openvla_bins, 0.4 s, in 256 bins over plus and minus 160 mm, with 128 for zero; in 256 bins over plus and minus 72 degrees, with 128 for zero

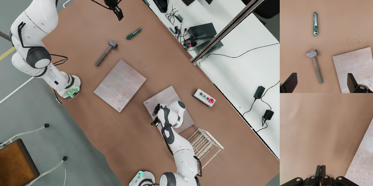R 107 260 1270, -52 51 69, 41 -56 72, 5. L -145 -472 907, 5 13 99, 60 79 -13, 88. Camera 1357, 0 -11 -99

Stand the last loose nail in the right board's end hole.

172 141 124 154 93 101 1 128 128 128 128 128 128 255
